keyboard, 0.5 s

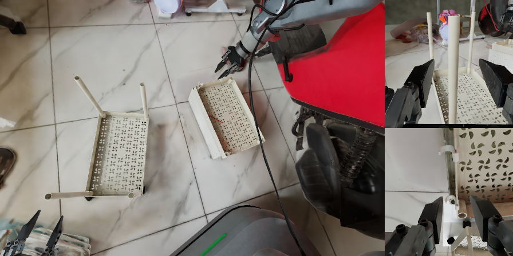R 225 585 448, -36 92 -14, 37 0 -93, 33. L -236 509 -63, 26 0 97, 97 -1 -26, 51. Camera 772, 18 93 33, 98 -19 0

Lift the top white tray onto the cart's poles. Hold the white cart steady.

R> f20 s2 x1 L> d4 w19 x1
